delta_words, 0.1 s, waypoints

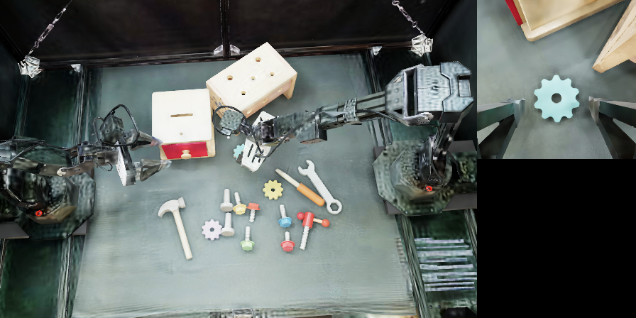R 15 997 422, -38 91 16, 36 -1 93, 64. L -184 880 368, 89 35 27, -38 28 88, 64. Camera 1029, 0 93 37, 100 0 0

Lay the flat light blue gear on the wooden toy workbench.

R right 2 down 13 away 1 tipaway 0 L right 0
